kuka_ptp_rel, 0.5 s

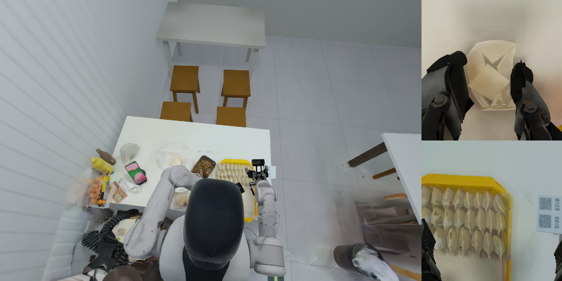R joints -88 -73 92 -126 -74 1 65, 461 -258 217, 81 9 -58, 13 -99 3, 120. L joints -2 -101 41 -87 -27 32 -17, 291 -130 38, 20 -31 -93, -83 -56 1, 38. Camera 30 -1 1364, 46 3 -89, 10 -99 2

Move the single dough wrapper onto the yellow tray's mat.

L: PTP_REL {A1 3.59, A2 -0.34, A3 -1.58, A4 3.33, A5 4.04, A6 0.14, A7 -2.60}
L: GRIP(36.0)
